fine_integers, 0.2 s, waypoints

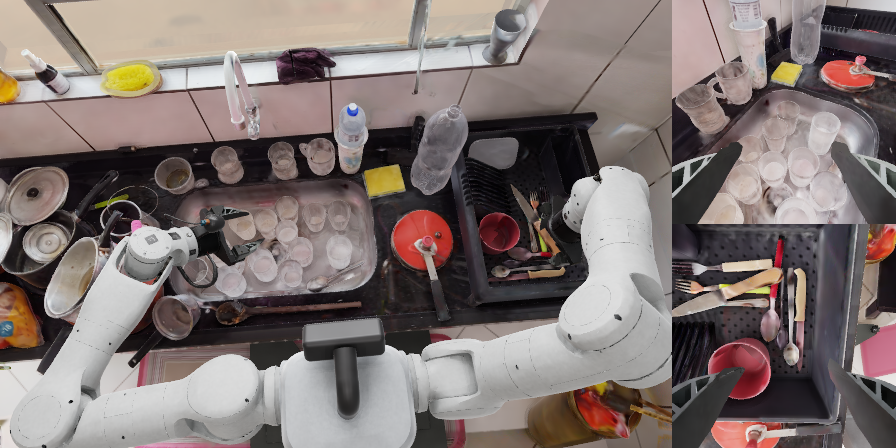R 275 -489 197, -1 0 -100, -100 -1 1, 81. L 382 188 184, 39 -72 -57, -88 -47 0, 82. Camera -7 5 1182, 35 -1 -94, -8 -100 -1
27534,-48864,19730,22312,-22081,-138,8117,38181,18774,18352,20821,-12518,10879,8220

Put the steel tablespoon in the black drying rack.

27849,-48907,20330,22310,-22058,-14,8178,38213,18806,18299,20787,-12512,10868,8198
